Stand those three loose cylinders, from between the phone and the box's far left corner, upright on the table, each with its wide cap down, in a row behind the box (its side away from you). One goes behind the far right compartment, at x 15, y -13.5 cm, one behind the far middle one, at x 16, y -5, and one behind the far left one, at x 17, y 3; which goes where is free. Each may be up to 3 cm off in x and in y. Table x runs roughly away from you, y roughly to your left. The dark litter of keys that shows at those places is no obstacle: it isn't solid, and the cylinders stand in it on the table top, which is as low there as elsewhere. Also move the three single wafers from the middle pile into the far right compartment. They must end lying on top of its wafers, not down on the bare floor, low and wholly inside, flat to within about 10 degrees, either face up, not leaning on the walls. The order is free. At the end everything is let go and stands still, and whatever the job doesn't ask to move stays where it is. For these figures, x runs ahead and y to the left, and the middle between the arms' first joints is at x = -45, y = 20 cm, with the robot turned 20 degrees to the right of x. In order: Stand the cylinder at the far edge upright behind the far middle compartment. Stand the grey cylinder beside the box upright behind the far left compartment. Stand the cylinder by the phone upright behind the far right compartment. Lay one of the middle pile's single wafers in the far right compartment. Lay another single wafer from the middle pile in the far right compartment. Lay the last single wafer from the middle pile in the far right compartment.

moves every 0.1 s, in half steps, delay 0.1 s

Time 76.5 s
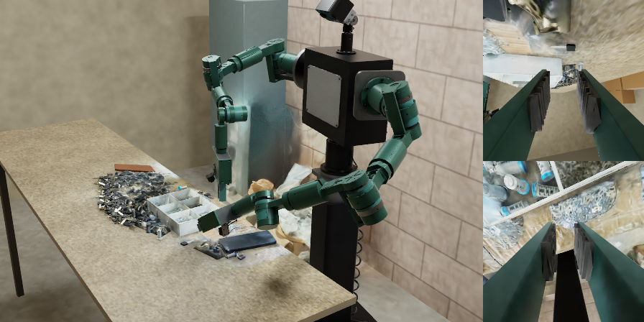C520 R484705696500600500479500598017e476614763 L472698631442558557430499429026e571630549

R496514499
R498514499
R497516497498498499500
R497516497
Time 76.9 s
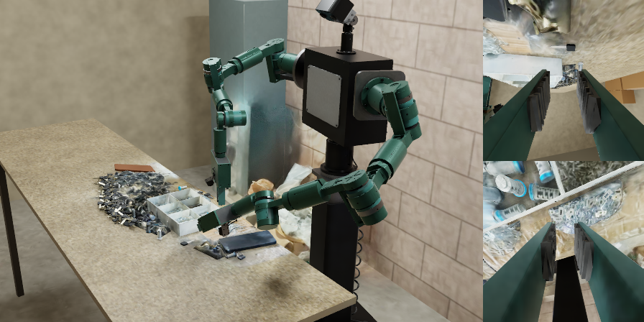C520 R484708695500600500478500598017e476616762 L472698631442558557430499429026e571630549

R496514499
R496512499
R498510499
R498510499
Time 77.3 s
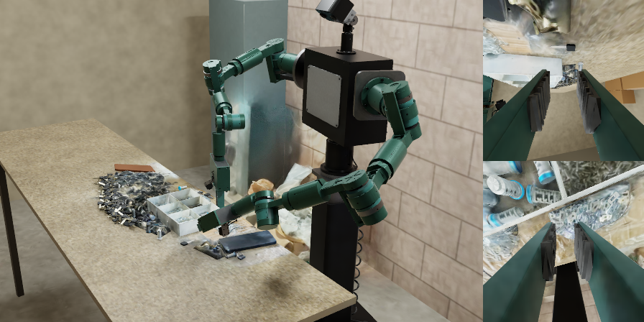C520 R483711695501600499478501597017e477617762 L472698631442558557430499429026e571630549

R497510497500498500500
R497508497
R498508499
R498506499e504516500
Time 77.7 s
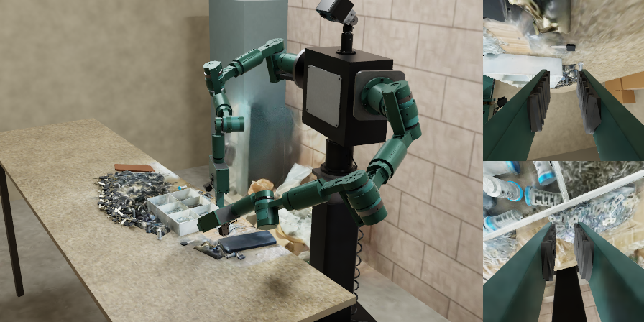C520 R482713695501600499477501597017e478619762 L472698631442558557430499429026e571630549

R498506499e504516500
R501506498
R500504500
R500504500
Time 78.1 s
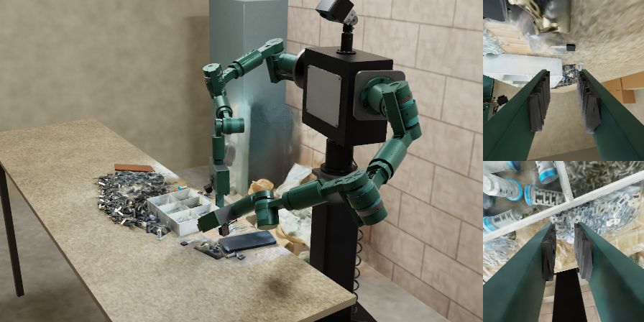C520 R482714694501600499477501597017e478621762 L472698631442558557430499429026e571630549

R500506500
R500506500
R500504500
R498504499
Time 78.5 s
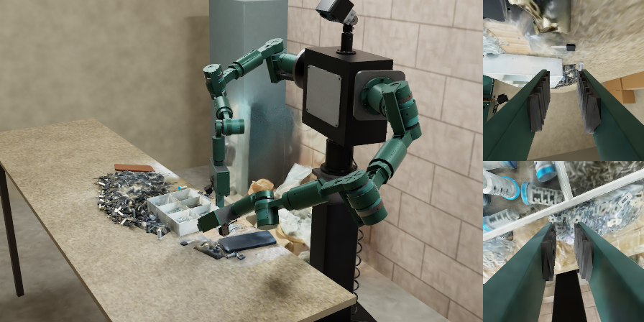C520 R482715695501600499477501597017e478621762 L472698631442558557430499429026e571630549

R498506499
R500506500
R500506500
R498504499
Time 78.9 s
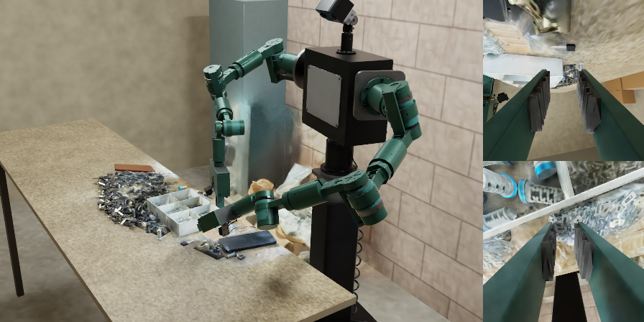C520 R483716694501600499476501597017e479622762 L472698631442558557430499429026e571630549

R498502499
hold
Re502510501
Re502510501
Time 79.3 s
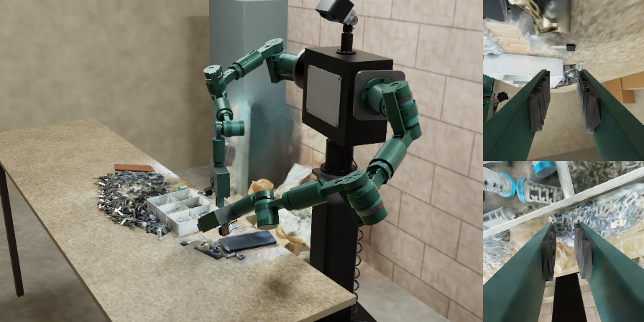C520 R483716694501600499477501597017e479622761 L472698631442558557430499429026e571630549

hold
hold
hold
hold
R500490500
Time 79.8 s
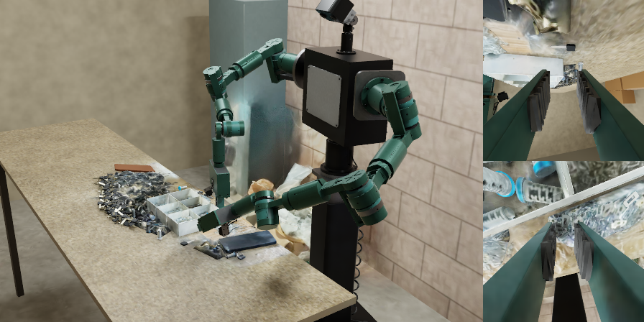C520 R482716694501600499477501597017e479623762 L472698631442558557430499429026e571630549

R500480500
R497486501
R496496500
hold
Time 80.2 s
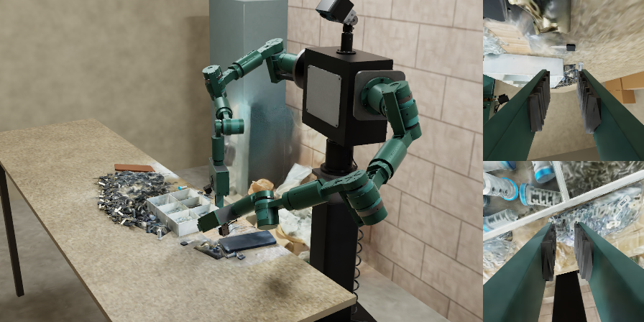C520 R482715695501600499477501597017e478622762 L472698631442558557430499429026e571630549

R500502500
R500504500
R500504500
R500504500
R502504501
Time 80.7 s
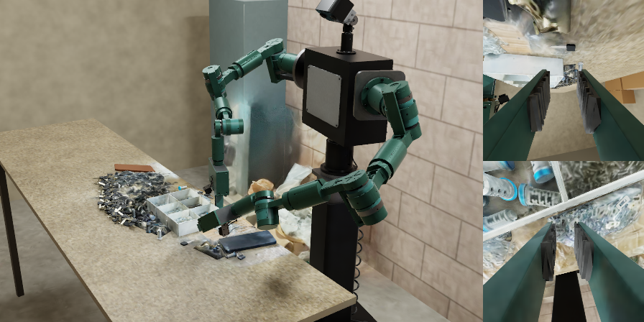C520 R482715695501600499477501597017e478622762 L472698631442558557430499429026e571630549

R500504500
R500506500
R501506498
R501504498
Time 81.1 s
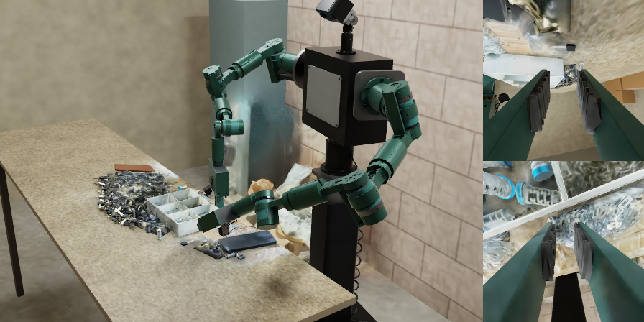C520 R482716695501600499476501597017e478623762 L472698631442558557430499429026e571630549

R500504500
R500506500
hold
hold
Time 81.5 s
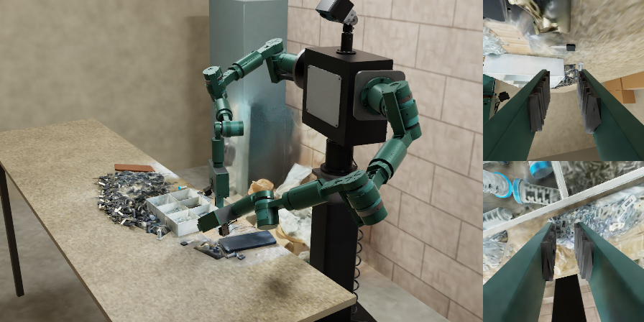C520 R482716694501600499477501597017e479623762 L472698631442558557430499429026e571630549

hold
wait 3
R500502500500498500489
R500502500500498500489
hold
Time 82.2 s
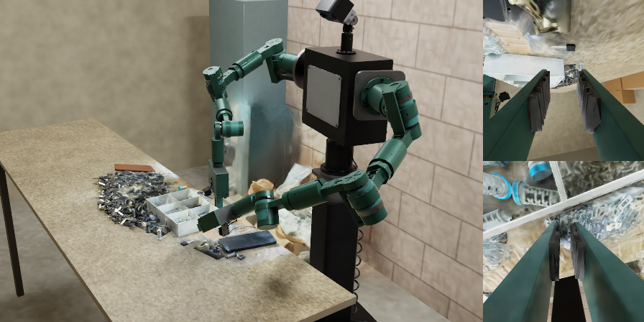C520 R481716695500600499476501597008e479623762 L472698631442558557430499429026e571630549

R500500500
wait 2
R503488503
R507478505
R509474505
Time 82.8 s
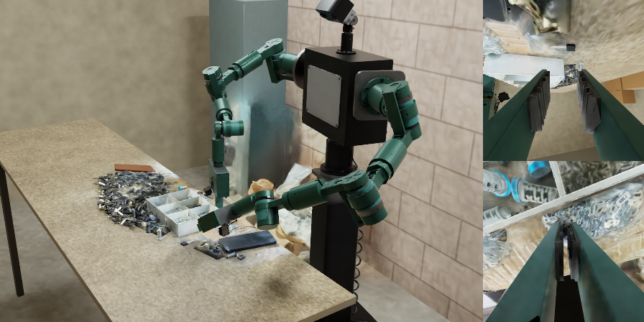C520 R482716695501600499476501597005e478623762 L472698631442558557430499429026e571630549

R505482504
R502482501
R502476501
R502472501
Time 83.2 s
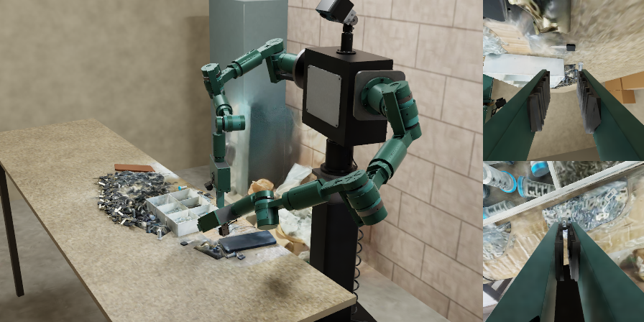C520 R483711696500600499476501597005e476620763 L472698631442558557430499429026e571630549

R501472503
R502470501
R502470501
R502472501
